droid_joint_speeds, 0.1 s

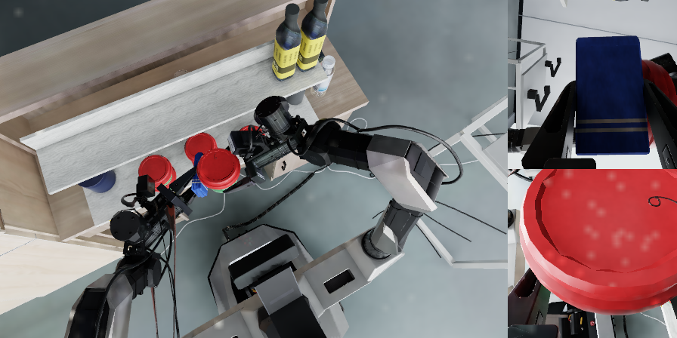R joints 32 99 -76 8 44 -21, 307 -23 407, 9 92 -38, 97 -16 -17, 75. L joints -30 103 -39 -68 -39 -97, 334 35 394, 36 -93 0, 20 8 98, 49. Camera 99 14 1117, 25 -14 -96, -48 -88 0

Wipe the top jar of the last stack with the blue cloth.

[-0.01, -0.01, 0.01, 0.00, 0.01, -0.01, 0.46, 0.23, 0.56, -0.86, 0.15, -1.33, -0.19, 0.70]
